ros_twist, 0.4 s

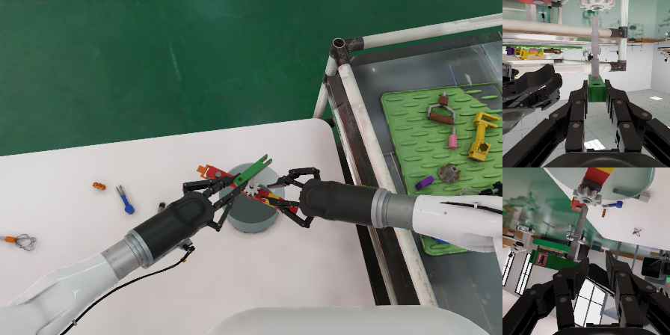R 522 -37 247, 31 80 -51, -95 19 -26, 20. L 541 26 255, 64 -72 -27, 75 66 0, 18. Camera 235 -3 1037, 40 1 -92, 2 -100 0

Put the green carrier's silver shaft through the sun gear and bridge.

right_twist: {linear: {x: 0.000, y: 0.000, z: 0.000}, angular: {x: 0.00, y: 0.00, z: 0.00}}
right_gripper: {position: 0.021}
left_twist: {linear: {x: 0.000, y: 0.004, z: -0.017}, angular: {x: 0.00, y: -0.02, z: 0.02}}
left_gripper: {position: 0.000}
